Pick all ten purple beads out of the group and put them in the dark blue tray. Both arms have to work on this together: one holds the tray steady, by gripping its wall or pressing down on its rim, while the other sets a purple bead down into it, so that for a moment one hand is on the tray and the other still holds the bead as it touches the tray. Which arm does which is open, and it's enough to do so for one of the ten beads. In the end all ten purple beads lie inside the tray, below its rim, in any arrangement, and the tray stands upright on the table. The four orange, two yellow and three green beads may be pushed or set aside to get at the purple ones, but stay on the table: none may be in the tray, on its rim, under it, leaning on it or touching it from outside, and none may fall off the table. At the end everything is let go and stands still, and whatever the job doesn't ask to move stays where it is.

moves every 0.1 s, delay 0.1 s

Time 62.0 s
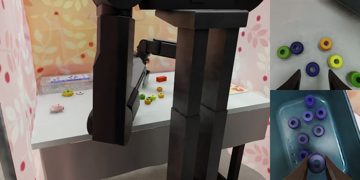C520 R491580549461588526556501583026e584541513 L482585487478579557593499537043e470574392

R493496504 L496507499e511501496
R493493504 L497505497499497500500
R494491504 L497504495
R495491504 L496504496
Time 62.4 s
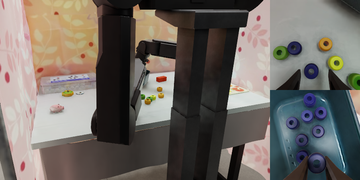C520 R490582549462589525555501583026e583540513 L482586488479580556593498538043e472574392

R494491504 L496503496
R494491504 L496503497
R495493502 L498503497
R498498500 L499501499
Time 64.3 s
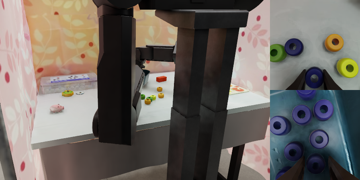C520 R488593552470593519555501583038e575540514 L480594488477581553592500539026e473574391

R504484500503500504500 L501487502502502500487
R508481500504500505500 L502477504504504501490
R514477505505502506500 L502462515508507503490
R517476505505502507500 L504455524510510503490
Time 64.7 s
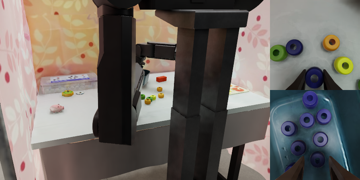C520 R488584552464590524556500583038e579539514 L482589488480581555594499535026e472574393

R517481502505502506507 L503460534510511503490
R517487501504502505507 L503470536507511502490e488500532
R516489500503501505500 L505480532504510501490e491499530
R518489502503502505505 L504487534503508499490
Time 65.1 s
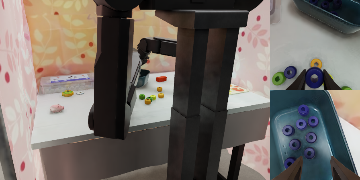C520 R491576554457585530557500582044e586539514 L483576501486574566598500521026e467574403

R519489505504503505505 L505490538502509500490
R519491504503502505500 L503492538502508501490
R519492503503502505506 L505495538501508500490
R521492505504503505506e521506489 L505498538500509500490
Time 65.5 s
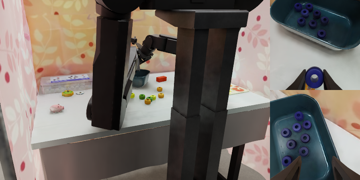C520 R496570557451579536559500580050e592539512 L486574515495573568600499508026e463572416

R520493504503503504500 L504498538500508500490
R520494504503503504506 L503498537500507500490
R521492506504502505506 L505500538500508500490
R522493506504502504500 L504500538499508500490
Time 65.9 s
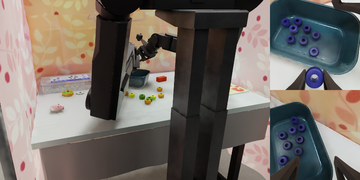C520 R501565560446573542562500579058e598540510 L488574529503572569600499496026e460569429

R523495506503503503506 L503501538499508500490
R521495505504503504506 L504501538500508500490
R520495505503503504500 L504502536499508500490
R520499504502502503505 L503503534499507500490
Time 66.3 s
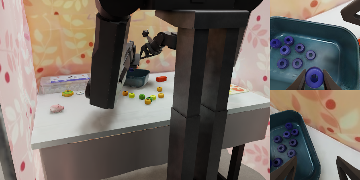C520 R507562563443567548565500576063e604540508 L491574543512572568599499483026e458563440

R517499504502502502505 L502504530499506500490
R516501502501502501500 L503505523499506500490
R513501500501501501500 L503504519499505500490
R512502500501501501500 L503502515499504500490
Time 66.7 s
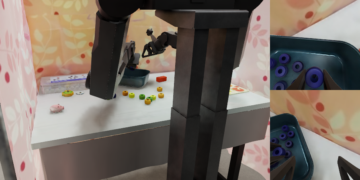C520 R510560565442563551566500575067e607539507 L491576553517573567597499476026e457559449

R511502500 L503503510500503500490e492489511
R511503500500501500500 L504505506501503500490e491492507
R511502500 L500507504500504502490
R511502499501501500500 L495509503
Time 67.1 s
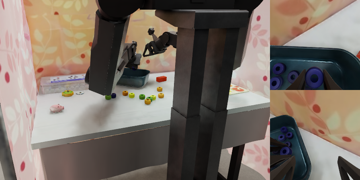C520 R511559566441562552566500575067e609539507 L494578556521572566596499472026e456556452

R511503499 L495506504500502501490
R511504499501501500500 L499506504501503500490
R510503500 L497504503
R509504499 L496502501
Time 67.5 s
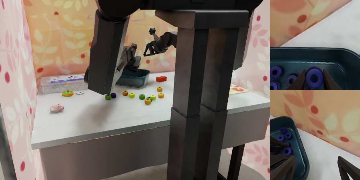C520 R512559566440560553567500575067e610539506 L494580557522571566595499470026e455556452

R508503498 L497499501
R508504498 L498498501
R508504498 L498498501
R508504498 L498498501
R505503499 L497498501
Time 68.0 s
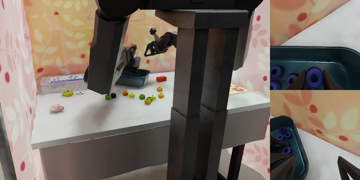C520 R514559566441561553567500574067e610539506 L493580557522572566595499469026e455555453

R502501500
hold
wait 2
L502511503
L504521505
